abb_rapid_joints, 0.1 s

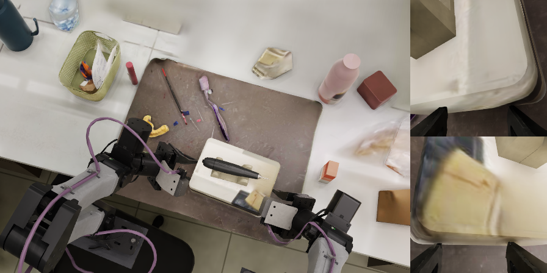R joints -10 68 23 -30 -48 -105, 204 -138 71, 30 70 -65, 90 1 43, 48. L joints -7 68 12 4 48 82, 205 78 63, 31 -79 -53, -85 2 -53, 44. Camera -32 -49 1208, 28 10 -96, 37 -93 1
T_ROB_R: MoveAbsJ [-9.8,68.0,23.1,-30.0,-48.1,-104.5], vmax, fine, tool0;
T_ROB_R: g_MoveTo 47.9;
T_ROB_L: MoveAbsJ [-7.1,68.1,11.9,4.0,47.8,82.3], vmax, fine, tool0;
T_ROB_L: g_MoveTo 44.0;

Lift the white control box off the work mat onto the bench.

T_ROB_R: MoveAbsJ [-8.0,62.9,28.9,-39.7,-60.7,-107.0], vmax, fine, tool0;
T_ROB_R: g_MoveTo 48.0;
T_ROB_L: MoveAbsJ [-8.9,59.2,18.3,-3.0,58.4,84.6], vmax, fine, tool0;
T_ROB_L: g_MoveTo 43.1;
